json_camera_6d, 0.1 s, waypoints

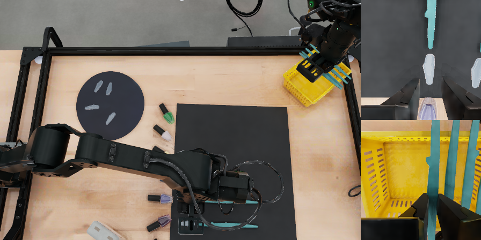R 366 -131 909, 4 40 92, 77 -60 23, 6. L 23 185 835, -1 38 93, -3 92 -38, 18. Camera 887, -2 -37 -93
{"right": {"position": [0.366, -0.131, 0.909], "rotation": [-0.642, -0.692, 0.330, 0.766, -0.601, 0.230], "gripper": 0.006}, "left": {"position": [0.023, 0.185, 0.835], "rotation": [0.999, 0.035, -0.006, -0.035, 0.925, -0.379], "gripper": 0.018}}

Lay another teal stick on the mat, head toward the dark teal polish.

{"right": {"position": [0.365, -0.139, 0.891], "rotation": [-0.635, -0.699, 0.328, 0.771, -0.596, 0.224], "gripper": 0.003}, "left": {"position": [0.013, 0.170, 0.828], "rotation": [0.999, 0.036, 0.000, -0.033, 0.926, -0.376], "gripper": 0.019}}
